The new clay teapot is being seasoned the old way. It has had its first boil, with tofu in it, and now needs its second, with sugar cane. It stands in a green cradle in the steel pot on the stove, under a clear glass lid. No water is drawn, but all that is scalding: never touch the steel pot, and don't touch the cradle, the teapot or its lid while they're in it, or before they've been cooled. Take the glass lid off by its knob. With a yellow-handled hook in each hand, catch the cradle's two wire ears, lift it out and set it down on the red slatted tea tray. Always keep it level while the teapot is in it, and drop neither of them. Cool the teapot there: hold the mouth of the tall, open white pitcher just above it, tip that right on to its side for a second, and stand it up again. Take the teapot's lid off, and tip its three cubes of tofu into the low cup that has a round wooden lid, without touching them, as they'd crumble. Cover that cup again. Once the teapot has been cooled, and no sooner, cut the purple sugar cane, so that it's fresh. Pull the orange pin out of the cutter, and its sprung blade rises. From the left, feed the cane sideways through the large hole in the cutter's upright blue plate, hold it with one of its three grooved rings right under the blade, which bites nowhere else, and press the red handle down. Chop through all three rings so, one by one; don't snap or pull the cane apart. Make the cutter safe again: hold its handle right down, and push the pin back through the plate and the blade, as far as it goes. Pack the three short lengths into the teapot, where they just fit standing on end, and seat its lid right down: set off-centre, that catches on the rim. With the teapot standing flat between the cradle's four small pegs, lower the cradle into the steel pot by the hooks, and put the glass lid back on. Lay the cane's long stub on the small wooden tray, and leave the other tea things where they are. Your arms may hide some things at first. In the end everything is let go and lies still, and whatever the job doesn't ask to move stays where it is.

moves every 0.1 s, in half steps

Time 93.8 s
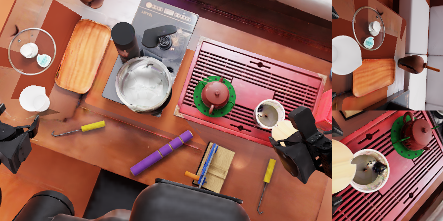C581 R588779276474587542584499554085e633673200 L395785298528549582595499468103e399708185

R513474421e504464425
R502490465e499484469
R498498490
hold
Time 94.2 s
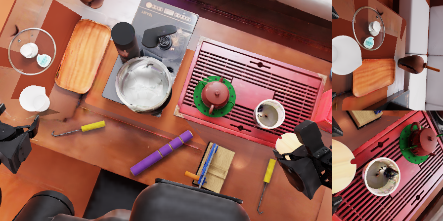C581 R589776269473587542584500554085e633669192 L395785298528549582595499468103e399708185

hold
hold
hold
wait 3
L521502510e502504502
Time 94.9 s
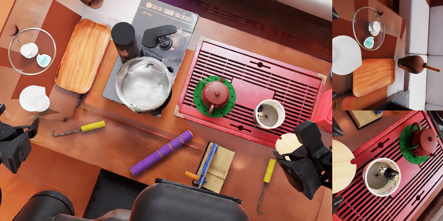C581 R589777269473587542584500554085e633669191 L396786298528550582595500468103e399708185

L578502536501500494500e507518513
L656496566503504485500e514534528
L724478583505510478500e519548541
L763454579505514476500e523552550
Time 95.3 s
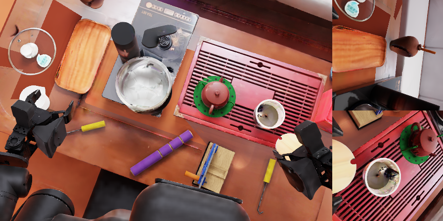C581 R589777269473587542584500554085e633669191 L428784310534546582594491466103e402714191

L778428561505516478500e525550556
L766406535506518482500e525546556
L730400510505518485500e523538550
L675410494506516488500e519528541
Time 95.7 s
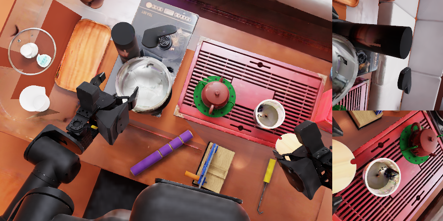C581 R589777269473587542584500554085e633669191 L476768317547540579588482457103e407723200

L605440491505510495500e512516526
L542474495e505506511
L510492500
hold
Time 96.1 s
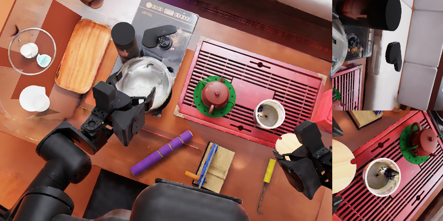C581 R589777269473587542584500554085e633669191 L485762315550538578587481454103e408724203

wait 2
L509502502498500498500e503504505
L531514503493498497500e513514522
L564526504487496495500e526526541
L600536498479500497500e540534561
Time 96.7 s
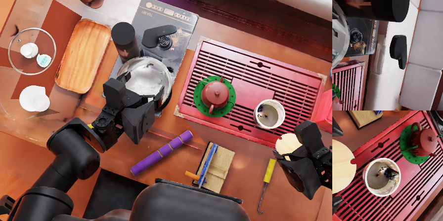C581 R589777269473587542584500554085e633669191 L494766316548543576587477457103e412728210

L625536489476504501500e550536579
L640534477477508505500e556532594
L646530463478516513500e560524601
L633528454483522524500e562514605
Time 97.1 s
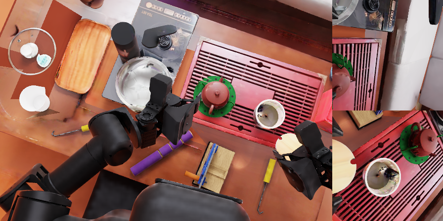C581 R589777269473587542584500554085e633669191 L520774311548559564587477456103e422733228

L611520455492522530500e558504604
L585516457497522531500e552494595
L560514464501522531500e544490578
L536508478506518525500e534488560
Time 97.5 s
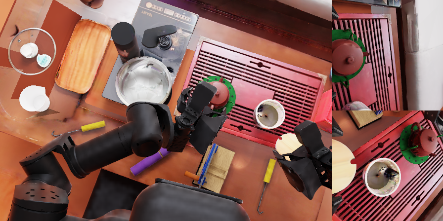C581 R589777269473587542584500554085e633669191 L534778303543570557584493446103e432733244

L520504487503510516500e520490536
L509502494501504506500e510496516
L504500499
hold
